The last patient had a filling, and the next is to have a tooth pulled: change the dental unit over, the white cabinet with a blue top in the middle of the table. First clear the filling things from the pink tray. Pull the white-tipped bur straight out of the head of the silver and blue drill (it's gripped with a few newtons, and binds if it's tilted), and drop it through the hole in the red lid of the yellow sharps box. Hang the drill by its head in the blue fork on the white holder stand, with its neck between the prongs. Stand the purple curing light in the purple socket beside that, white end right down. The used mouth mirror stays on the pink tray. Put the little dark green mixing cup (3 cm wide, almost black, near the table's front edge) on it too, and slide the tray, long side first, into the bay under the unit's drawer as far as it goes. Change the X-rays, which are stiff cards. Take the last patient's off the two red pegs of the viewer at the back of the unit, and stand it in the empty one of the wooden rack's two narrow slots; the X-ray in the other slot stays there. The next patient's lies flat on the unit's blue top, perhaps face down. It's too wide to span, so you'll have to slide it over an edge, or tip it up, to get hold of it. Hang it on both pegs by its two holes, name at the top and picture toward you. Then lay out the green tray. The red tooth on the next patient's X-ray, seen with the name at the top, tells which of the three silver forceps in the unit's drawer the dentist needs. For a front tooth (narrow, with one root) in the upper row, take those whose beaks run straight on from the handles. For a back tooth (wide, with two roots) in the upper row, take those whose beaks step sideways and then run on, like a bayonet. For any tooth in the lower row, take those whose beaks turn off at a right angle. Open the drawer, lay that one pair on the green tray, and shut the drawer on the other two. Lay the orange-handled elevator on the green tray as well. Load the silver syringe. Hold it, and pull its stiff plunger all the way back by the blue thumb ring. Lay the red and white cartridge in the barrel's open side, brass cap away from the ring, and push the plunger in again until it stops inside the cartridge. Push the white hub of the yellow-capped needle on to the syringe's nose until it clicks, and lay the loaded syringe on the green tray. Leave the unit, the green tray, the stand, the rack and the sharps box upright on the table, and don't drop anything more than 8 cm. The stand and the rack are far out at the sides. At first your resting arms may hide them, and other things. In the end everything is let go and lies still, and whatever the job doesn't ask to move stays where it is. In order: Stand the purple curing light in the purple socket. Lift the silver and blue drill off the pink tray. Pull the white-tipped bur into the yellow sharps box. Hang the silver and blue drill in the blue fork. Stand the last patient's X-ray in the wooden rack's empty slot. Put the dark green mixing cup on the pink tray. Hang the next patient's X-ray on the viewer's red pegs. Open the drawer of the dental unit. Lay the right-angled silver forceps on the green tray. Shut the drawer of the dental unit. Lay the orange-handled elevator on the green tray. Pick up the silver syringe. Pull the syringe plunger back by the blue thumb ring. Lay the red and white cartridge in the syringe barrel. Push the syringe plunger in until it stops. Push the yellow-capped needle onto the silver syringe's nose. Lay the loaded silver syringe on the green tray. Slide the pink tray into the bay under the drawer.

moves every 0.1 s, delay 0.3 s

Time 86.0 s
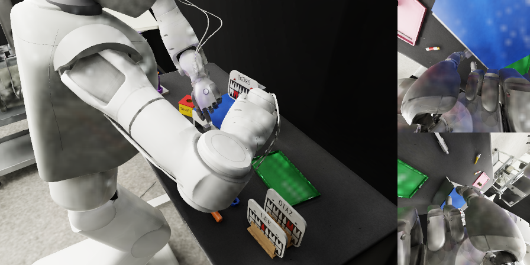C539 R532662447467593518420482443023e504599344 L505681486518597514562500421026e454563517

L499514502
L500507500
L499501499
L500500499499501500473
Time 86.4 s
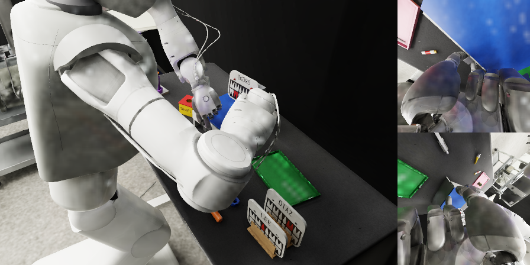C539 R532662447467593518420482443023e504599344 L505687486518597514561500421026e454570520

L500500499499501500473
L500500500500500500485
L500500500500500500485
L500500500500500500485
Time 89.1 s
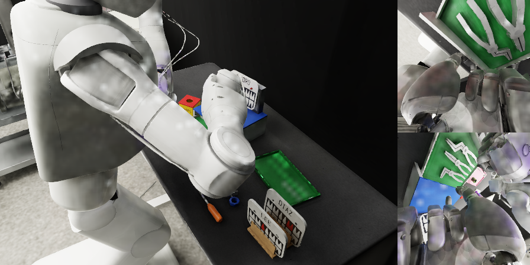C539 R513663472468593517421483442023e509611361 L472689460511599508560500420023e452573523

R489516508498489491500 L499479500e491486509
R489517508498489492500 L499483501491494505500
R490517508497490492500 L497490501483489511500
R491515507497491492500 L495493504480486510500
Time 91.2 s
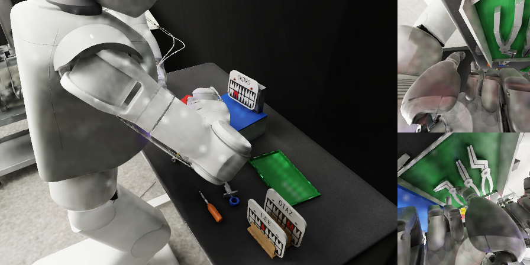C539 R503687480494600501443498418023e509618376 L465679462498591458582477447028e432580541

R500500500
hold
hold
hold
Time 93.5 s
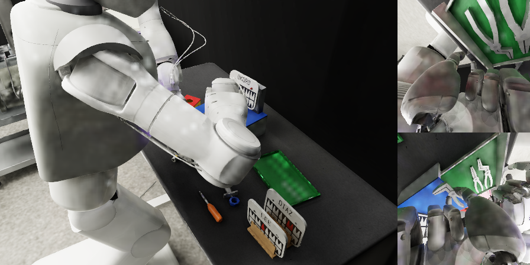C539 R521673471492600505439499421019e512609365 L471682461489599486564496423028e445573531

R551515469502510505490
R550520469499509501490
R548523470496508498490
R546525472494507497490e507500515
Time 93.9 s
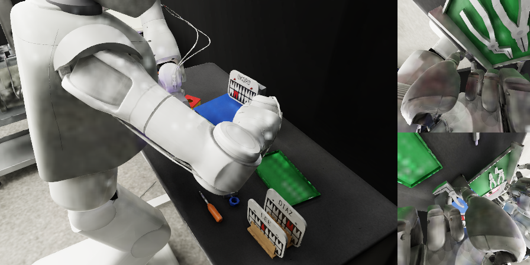C539 R543676459482598513428496431019e510606359 L472683461489599491561500421028e447572528

R542523475494506497490e507501518
R539520477494506496490
R527516483496505497490
R518510491497503497490
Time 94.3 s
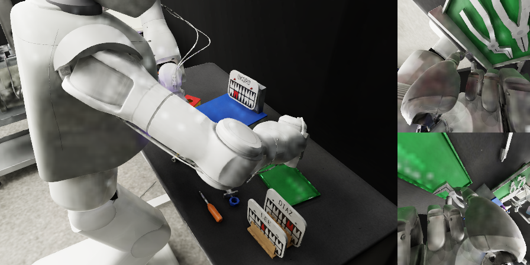C539 R567688443486599508419494442019e512606363 L472683461489599491561500421028e447572528

R509504496
hold
hold
hold
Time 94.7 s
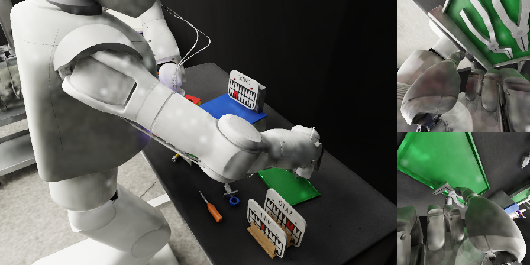C539 R578694436491600503415494448019e513608368 L472683461489599491561500421028e447572528

hold
R501509502500501499490
R501517504500502499490
R499518504
R500516502
R499509502
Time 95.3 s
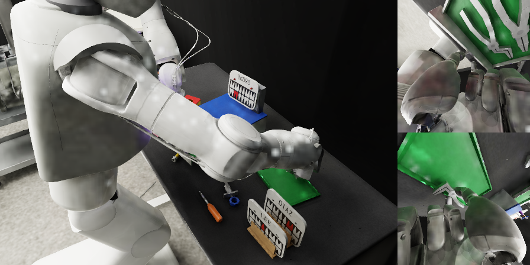C539 R579696437493600503414495449019e513609370 L472683461489599491561500421028e447572528

R498502502
hold
hold
hold
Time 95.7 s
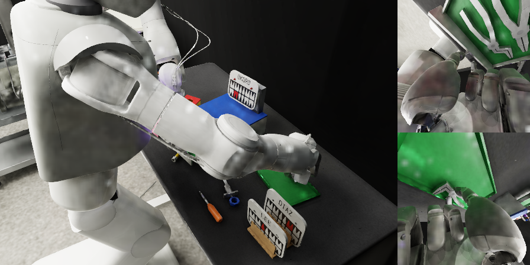C539 R579701437493600503414495450019e512612374 L472683461489599491561500421028e447572528

R500501500500500499514 L500505500
R500501500500500499513 L500511500
R500500500500500500509 L503514502502500499500
L506514505502500498500
R500487500 L512508510504500496500
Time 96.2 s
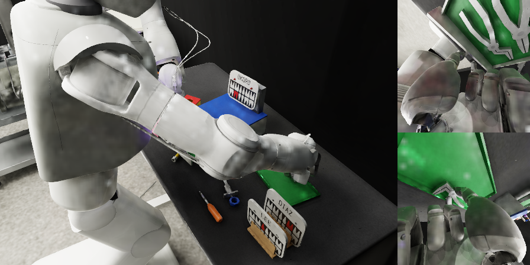C539 R578701437493600503414496450022e512612373 L472684461489599491561500421028e448573528

R499474500 L518502514506500493500
R482475491496495498500 L522500516506500492500
R462481483493489496500 L522499516506500493500
R452488477492488493500 L521499516506500493500
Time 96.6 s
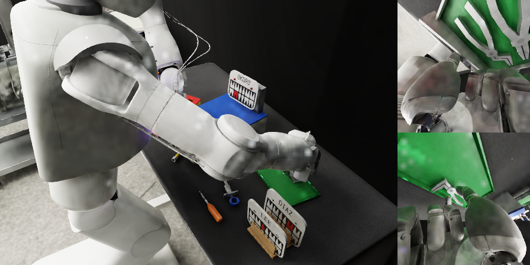C539 R578697438493600503414495449025e512610370 L476689464494600496561500421028e449576527

R445493476492488492500 L521500516506500492500
R443497474495490493500 L521500516506500492500
R444498474498493493500 L521500516505500493500
R444500474501497496500 L521500516505500493500
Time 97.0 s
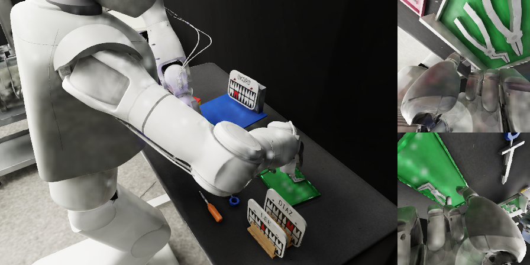C539 R563690433500600494422496438025e510603356 L484688470503600503561501421028e449573526

R444502474504500498500 L521499516506500492500
R445504472506504500500 L521499516505500494500
R445506470507508502500 L521500516502500497500
R455508467507511506500 L518500514
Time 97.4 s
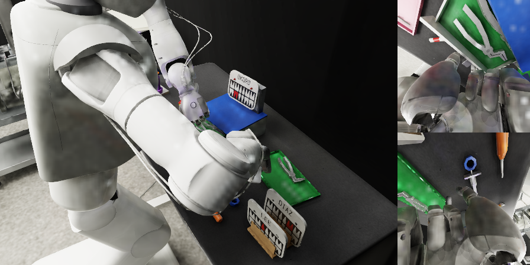C539 R535689421510599493429502430025e501594339 L494689478516598512561500420028e450573525

R464508464508513510500 L516500512
R478507470507512508500 L512500509
R490505477504509506500 L508500506
R496502489502505503500 L504500502
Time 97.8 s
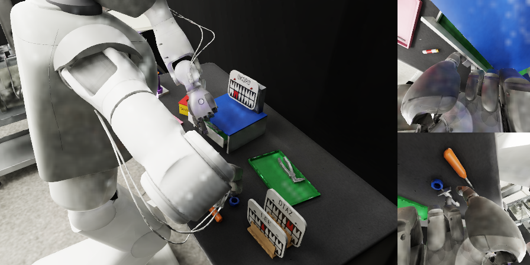C539 R513692408503600503420504440025e493587330 L502689484520597515560500420028e451573525

R499501497
R500500500
hold
hold
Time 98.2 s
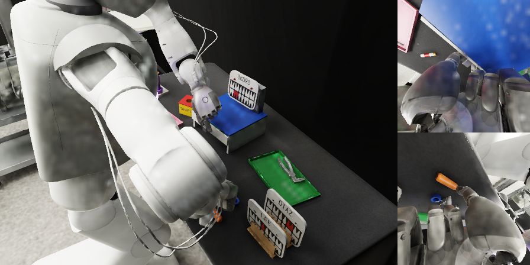C539 R509694400496600509414501449025e491583328 L505689487520597515560500420028e451574524

L502500501
L503500502
L502500501
L502500501
L502500502
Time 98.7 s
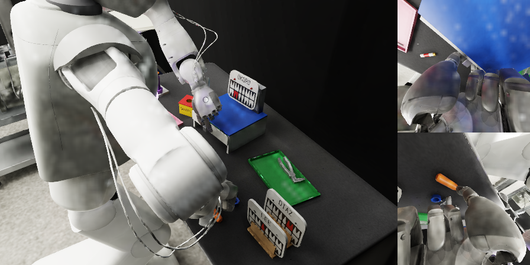C539 R509694400496600509414501449025e491583328 L505689487520597516561500420028e451574524

L502500502
L500500500
hold
hold
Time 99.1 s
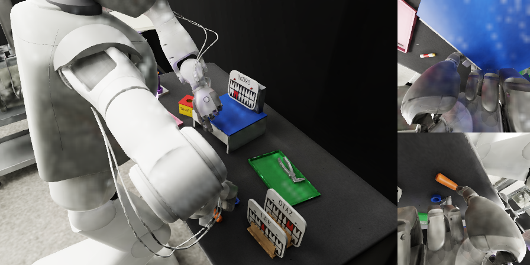C539 R509694400496600509414501450025e491583328 L506689487520597515560500420028e451574524

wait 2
R500507502
R500514504
R500517503
R500518502
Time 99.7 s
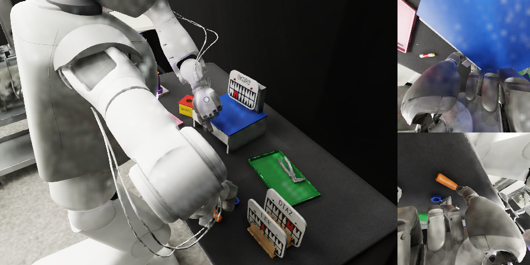C539 R509694400497600509414501450025e491584328 L506689487520597515561500420028e451574524

R499516502
R499513501
R499507500
hold
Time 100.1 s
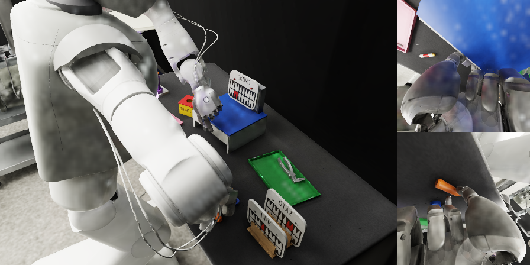C539 R509701401497600509414501450025e493589330 L506689487520597515561500420028e451574524

R500500500
hold
hold
hold
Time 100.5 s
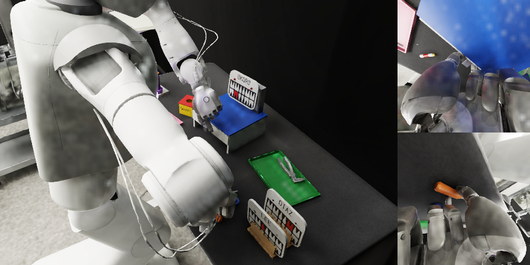C539 R509703401497600509414502450025e494591331 L506689487520597515561500420028e451574524

R500500500500500500473
R500500500500500500473
R500500500500500500487
R500500500500500500487
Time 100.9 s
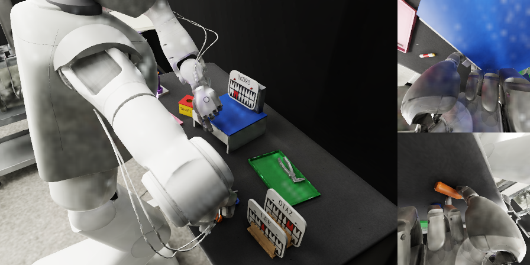C539 R509703401497600509414502450025e494591331 L506689487520597515561500420028e451574524

R500500500500500500487
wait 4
R500487500 L495498496
R500474500 L490497492
R508474511499500498490 L490487493
R515477525498499495490 L493478495
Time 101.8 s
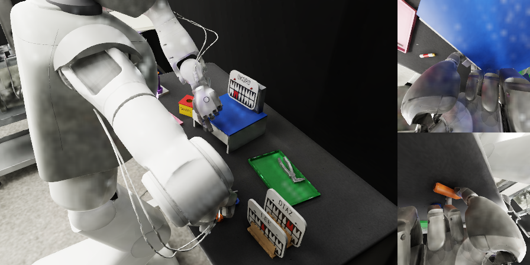C539 R509702402496600509414502450016e494590331 L506688487520597516561500421028e451574524

R529486535497498493490 L497480496
R541495541497497493490 L497486497
R547497540497497494490 L497493498
R550498536497498495490 L499499499
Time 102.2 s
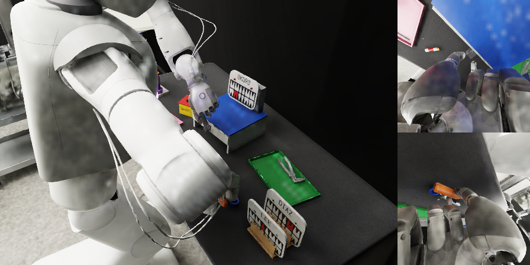C539 R514692409501600507414504448016e494587330 L503682484521597516561500420028e449568526

R551498534498500496490
R551499534498500497490
R552500533499501498490 L499500499
R552499532501503499490
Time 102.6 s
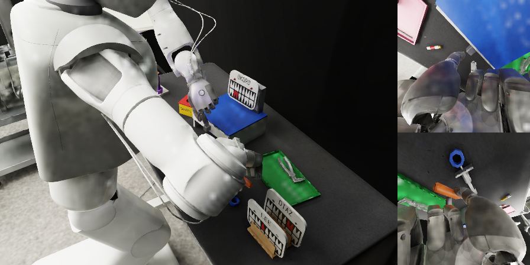C539 R535691425510600501416509446016e501597340 L502680484521597516561500421028e448566526

R547501526507505500490
R542504520513507500490
R528505511512506499490
R515504505510504499490
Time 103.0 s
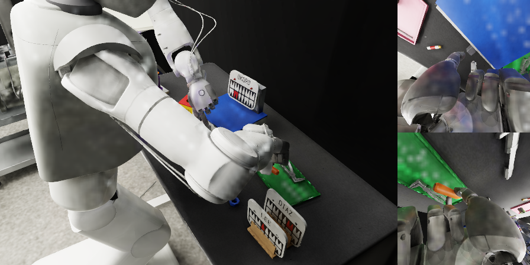C539 R559691438512599502415512449016e508604353 L502680484520597516561500421028e448566526

R507503501505502500490
hold
hold
hold
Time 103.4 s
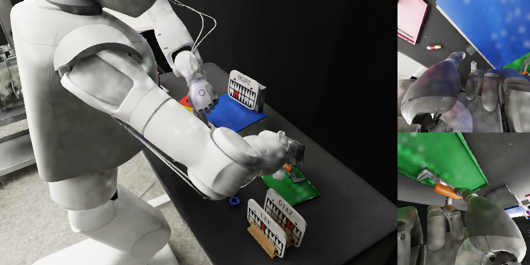C539 R570692442514598517411520459016e509609359 L502680484520597516561500420028e448566526

hold
R501504498499500505490
R502509497498500511490
R502511497498500513490
R502513497498499514490
R501514498498499508490
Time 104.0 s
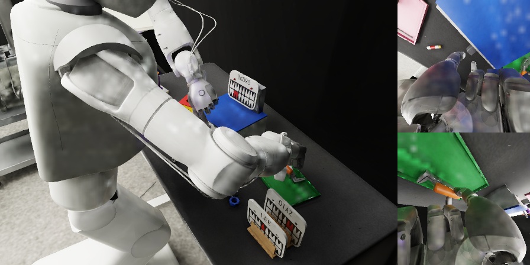C539 R570694441508598516410514459016e509609360 L502680484520597516561500420028e448566526

R500514501
R499509501
R499502501
R499502499
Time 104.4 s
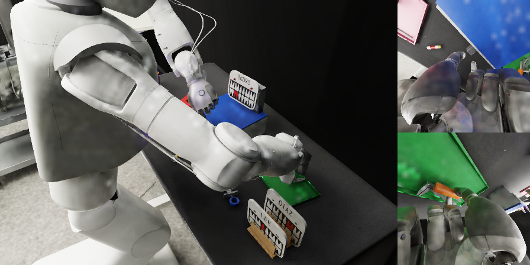C539 R571699440493599513409499458016e511611365 L502680484520597516561500420028e448566526

R499502499
R499502499
R498502499
R498502499
R499502499
R498500499500500501514 L496501500499502501486
R498497499500500501511 L493503500499504502486
R499498498499500501508 L490505501500506503495
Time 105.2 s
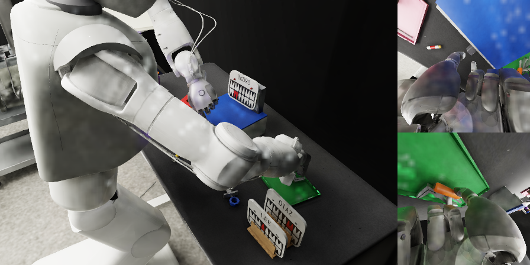C539 R571701441494599513409500458016e511612366 L502680484520597516561500420028e448566526

L486506501499508504500
R500489500 L482509501499510505500
R500479500 L479511503499511506500
R489475491497500500500 L477513503499513507500
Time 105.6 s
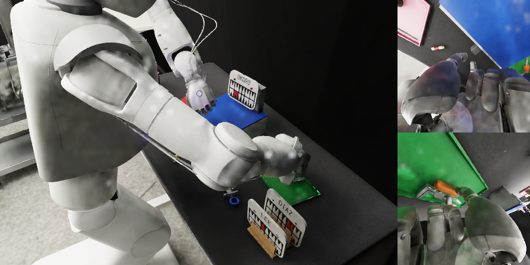C539 R570700440492599513409498458021e511611365 L498681484518598513555501416016e448567526

R476474483493499501500 L475514503499514507500
R467480475492499501500 L475514503499514507500
R459485473493499500500 L476514504499513506500
R453494476498503500500 L478513503499512506500
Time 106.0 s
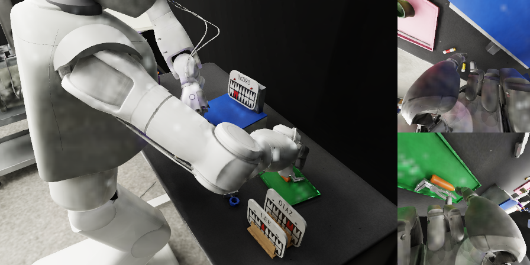C539 R566691439491599509410496457021e510606358 L489686485510599508538504408016e449569526

R450501480504507500500 L480511503499512506500
R451509484511514502500 L483509502499511504500
R454515489515520504500 L485509502499509504500e507504491
R460519487513508503500 L487507502500507503500e507503491
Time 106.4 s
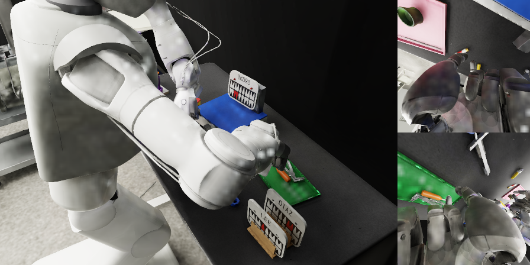C539 R547686430491599505409494459021e505599345 L479692486501600505519505402016e451573525

R467520485512496500500 L490505501500506502500
R477513486509496500500 L492504501499505502500
R484506487506498501500 L494504501500504502500
R493502493 L497502501
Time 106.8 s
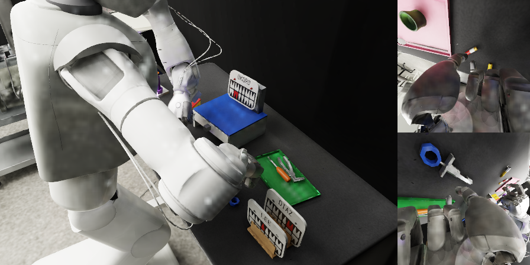C539 R528692425490596527404497472021e498597337 L473695487497600504506505400016e453576522

R499501498
hold
hold
L501508500
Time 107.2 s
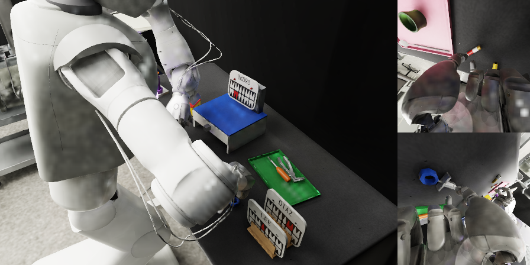C539 R522695421488593534405499469021e496596335 L471696488495600504501504400016e453577521

L502516499500501500500
L500516498
L499514499
L499508500
L500502499
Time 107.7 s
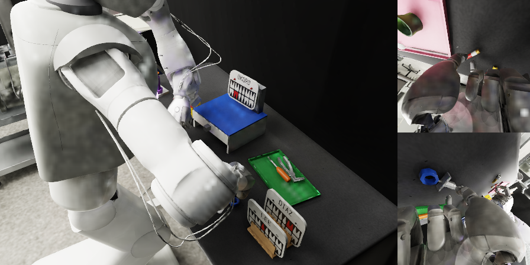C539 R522695421488593534405499469021e496596335 L471699488495600504501504400016e454580520

hold
hold
hold
L500501500
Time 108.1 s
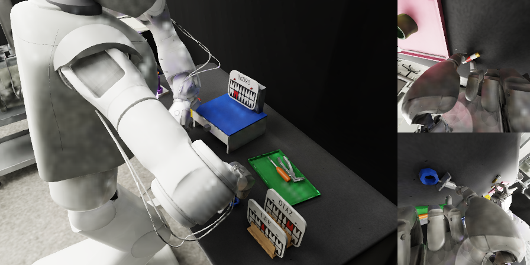C539 R522695421488593534405499469021e496596335 L471703487495600504500504400016e454584520

hold
L500501500
hold
L500502500
L500502500
L500502500
L500500500
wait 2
